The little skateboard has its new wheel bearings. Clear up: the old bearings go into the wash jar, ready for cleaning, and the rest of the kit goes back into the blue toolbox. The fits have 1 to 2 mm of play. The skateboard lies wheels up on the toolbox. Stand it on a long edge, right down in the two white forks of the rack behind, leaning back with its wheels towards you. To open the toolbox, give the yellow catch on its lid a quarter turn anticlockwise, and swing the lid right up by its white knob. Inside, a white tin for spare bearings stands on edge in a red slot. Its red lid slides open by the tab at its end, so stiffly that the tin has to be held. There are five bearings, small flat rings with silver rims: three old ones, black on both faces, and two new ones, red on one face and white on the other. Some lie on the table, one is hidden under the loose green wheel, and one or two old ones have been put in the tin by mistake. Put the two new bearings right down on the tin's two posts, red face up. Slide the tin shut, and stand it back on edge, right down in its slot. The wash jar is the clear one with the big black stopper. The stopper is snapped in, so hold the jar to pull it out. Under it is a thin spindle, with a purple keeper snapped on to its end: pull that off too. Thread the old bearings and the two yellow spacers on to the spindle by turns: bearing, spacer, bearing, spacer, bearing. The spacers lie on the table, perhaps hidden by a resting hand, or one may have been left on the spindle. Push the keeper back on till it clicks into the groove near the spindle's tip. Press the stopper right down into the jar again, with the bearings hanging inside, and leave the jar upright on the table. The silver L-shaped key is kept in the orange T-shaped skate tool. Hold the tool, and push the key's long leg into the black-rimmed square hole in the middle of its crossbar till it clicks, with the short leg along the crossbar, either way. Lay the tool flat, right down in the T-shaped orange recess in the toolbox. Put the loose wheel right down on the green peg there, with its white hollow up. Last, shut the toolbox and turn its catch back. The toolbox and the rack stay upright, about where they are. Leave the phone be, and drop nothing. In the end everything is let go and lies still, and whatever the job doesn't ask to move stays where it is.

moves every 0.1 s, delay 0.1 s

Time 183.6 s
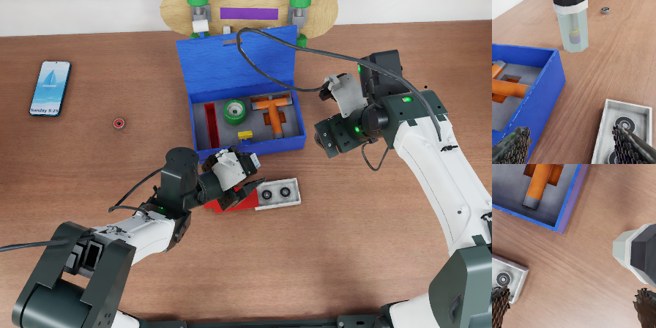C569 R544686340479591535590504544081 L508699326579537549549512413058

R510478516501521502500 L524509514495476495505
R510481516501521502500 L526504519498475495505
R510482515501521502500 L527496522500476494500
R510482516501521502500 L528492524502475494505
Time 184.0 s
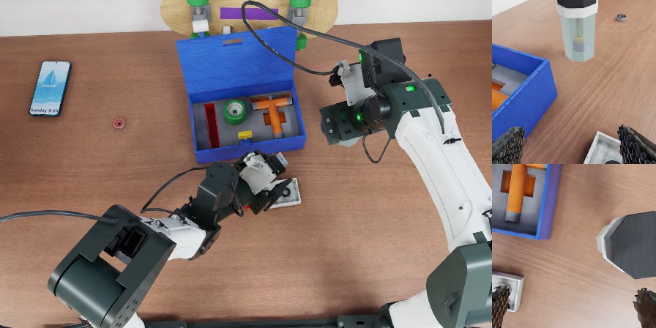C569 R547682343488592537597503526081 L521702328572536560562507422063

R510482516501521502500 L527491525503475493505
R509482516502520502500 L526492523503476493500
R510482515502520502500 L525493522503476493505
R510483515502521502500 L527492522504475493500
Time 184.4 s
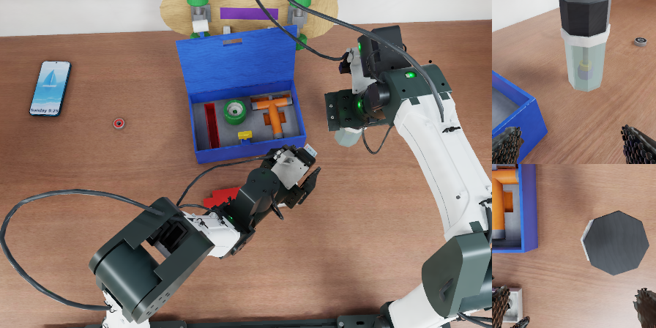C569 R550680346496593536600501508081 L533702333562531573575506434069

R510483515502520502500 L526492521504476493500
R511485515502521501500 L525493520504476493500
R511486515502521501500 L524495519504477493500
R511487515502521501500 L523497517503478493500
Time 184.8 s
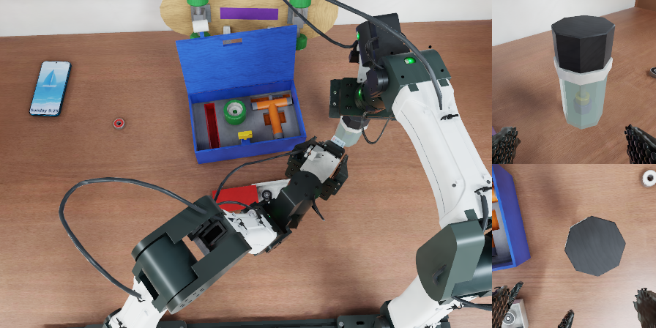C569 R553678349504594534599499490081 L547700339549523584586504448072

R507489512503515502500 L511498511502483495500
R507493512503514502500 L506502509502485496507
R506496510503513502500 L505505509502486496507
R507499510502512502500 L508509507502488497500
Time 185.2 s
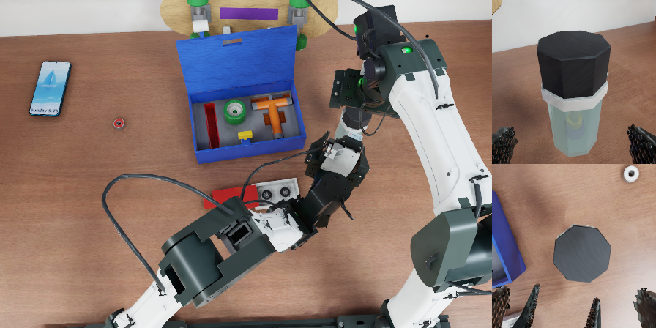C569 R555679352510594532597498477081 L553701342539519590591502459078

R506498509503510502500 L505509503501490497500
R504498508503508502500 L500508502501492498500
R502498507504505502500 L497506501501494498500
R501501507503504503500 L497506500501495498500
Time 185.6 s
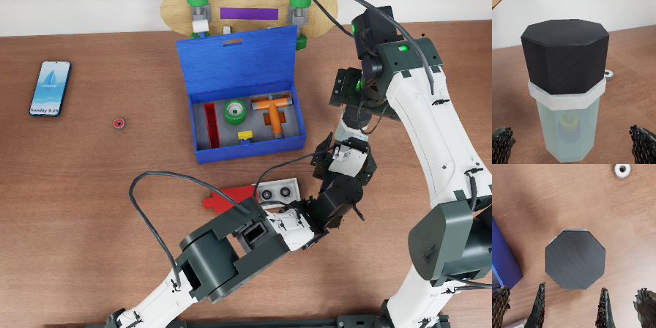C569 R557680353512594532596497471081 L555705343535519592593502464078

R501505504502503502500 L498506500501496498500
R501508502501503502500 L498506499500496498500
R501509501501503502500 L499506499500497498500
R501505501501502502500 L499504499501497497500
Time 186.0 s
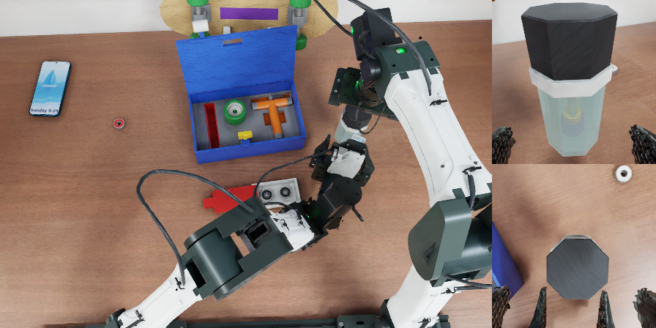C569 R557683354512594533595498470081 L555707344534519592594502465078

R501501501501502502500 L499501499501497498500
R501497502501502502500 L499500499501497498500
R501497502502502502500 L499498499501497498500
R501497502502502502500 L499498499501497498500
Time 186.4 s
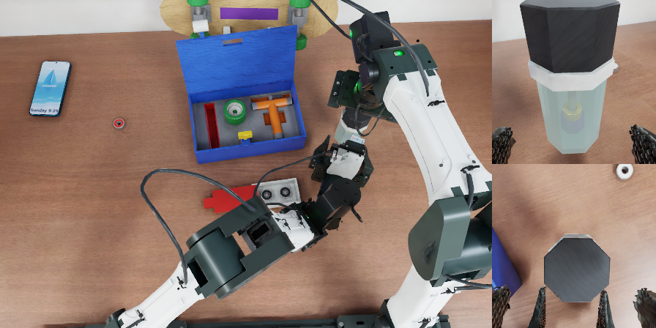C569 R557684353513594532595498470081 L555708344534519592594502465078

R501497502502502502500 L499498499501497498500
R501497501501502502500 L499499499
R500497501
R499497500
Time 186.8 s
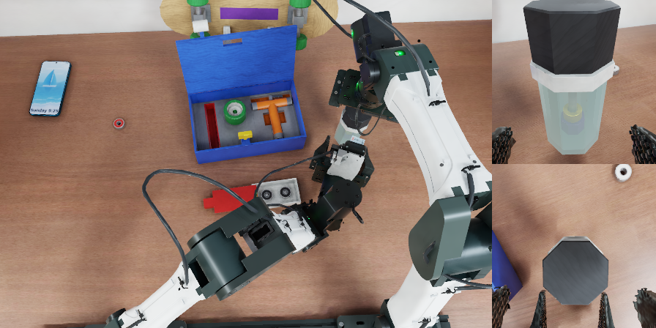C569 R557684354513594533595498468081 L554708343532517593595501467078

R498497500
R498497500
R499497500
R499497501
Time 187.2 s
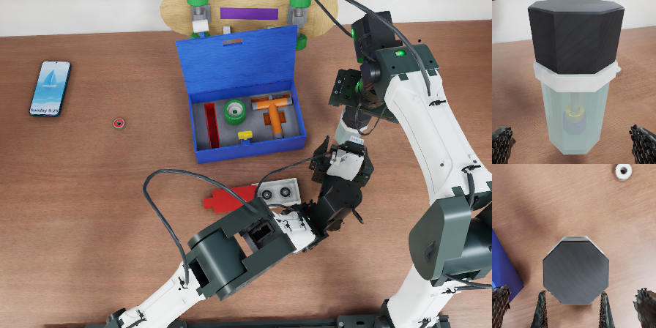C569 R557684354512594532595499468081 L554708343531517593595500468078

R500497501
R500497501
R500497501
R500497501
R500497501
R500497501
R500497501
R500497501
R500497501
R500497501
R500498500
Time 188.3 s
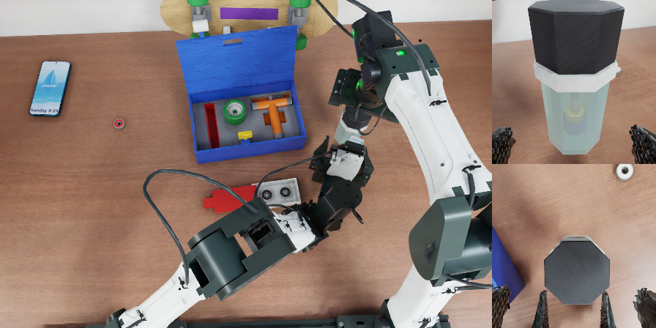C569 R557684354511594533595500468081 L554708343531517593595500468078

hold
hold
R501506499 L503502506
R503513499500499500500 L505505513
R504521499 L506507518500499500500
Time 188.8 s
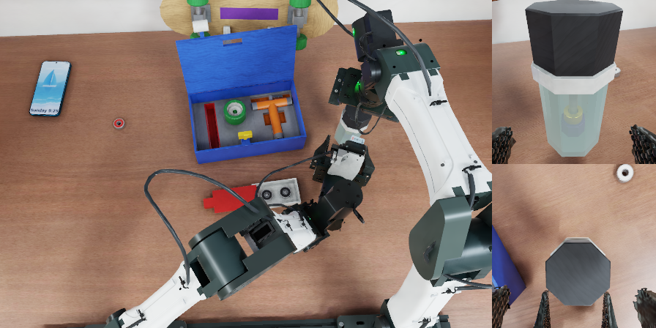C569 R557684355511593535595501468081 L556708345532516594595499468078

R504527495497498500500 L504509521
R502523493497497499500 L500507516
R501521494497497499500 L498506517
R501519496497498500500 L498505517
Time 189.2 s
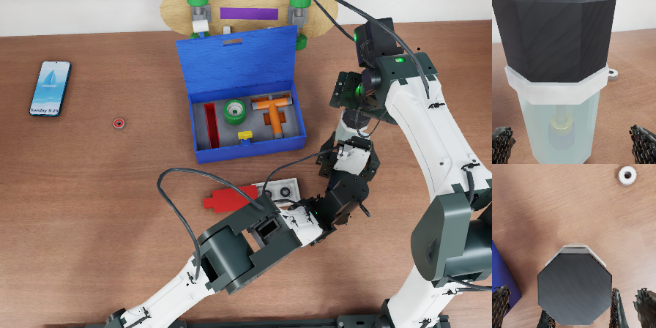C569 R558689356511593535595501469081 L558710348531516594595499469078

R501518496497498500500 L499505517
R501517496497499500500 L497505514
R500519495496499499500 L497505513
R500520496496499499500 L498505512
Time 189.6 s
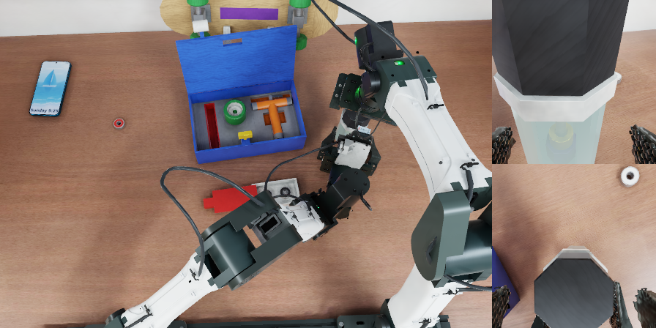C569 R558690356510593536595502469081 L560710351531516594595499469078

R500523496496499499500 L498505513
R500525496496499499500 L498505514
R500525494495499499500 L497505513
R500522494495499499500 L496504510
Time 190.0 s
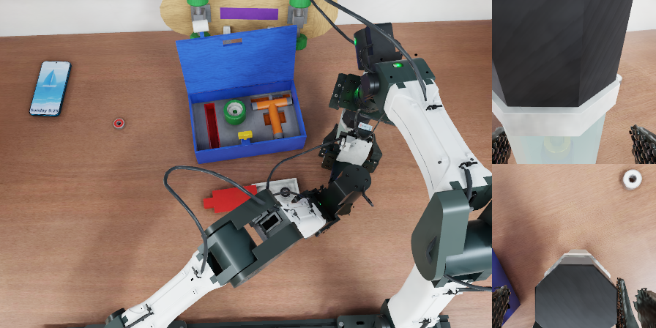C569 R558691357510592538595502469081 L561711353531516594595498469078

R501521494495499499500 L495504508
R500520494495499499500 L495503507
R500520493494499499500 L495503507
R500520494495499499500 L494503507
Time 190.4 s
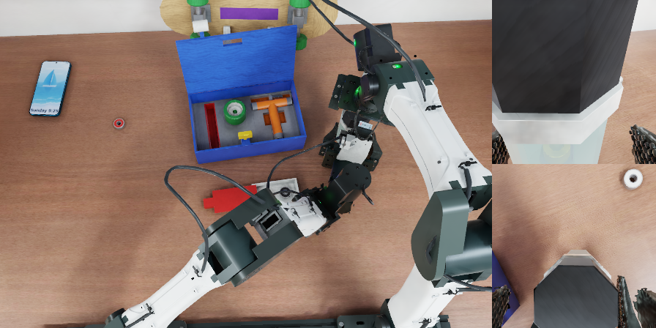C569 R558692357510592537595502469081 L561711354531516594595499469078

R500517495495499499500 L495502506
R500514497496499499500 L497502503
R500509498
R500503499
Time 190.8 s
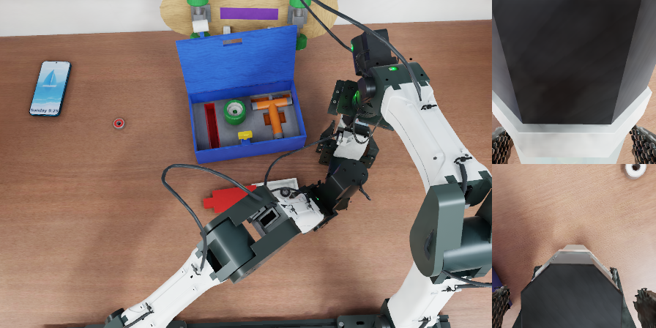C569 R558696355511594533595500470081 L559712356531517594595499469078

hold
hold
hold
R500500500500500500460 L500501499500500501460
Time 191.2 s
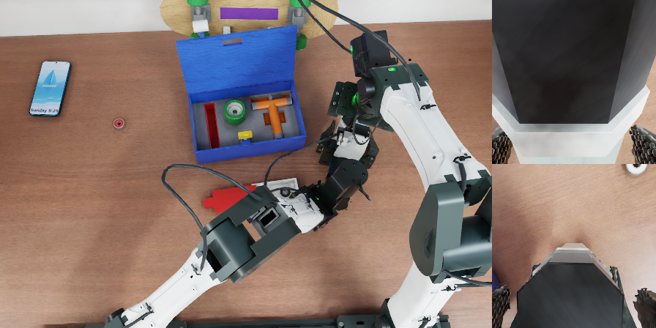C569 R558697355511594533595500470081 L559712356531517594595500469078

R500500500500500500460 L500500499500500501460
R500500500500500500460 L500500499500500500460
R500500500500500500460 L500500499500500500460
R500500500500500500460 L500500499499500500460
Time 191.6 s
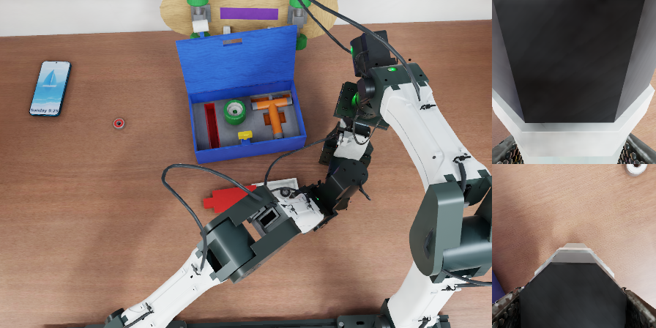C569 R558697355511594533595500470056 L559712356531517594595500469054

R500500500500500500460 L500500499500500500460
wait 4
R499493505503500501490
R498486510505500501490
R498476510505500501490
R498467509504500501490
R498454508505500501490
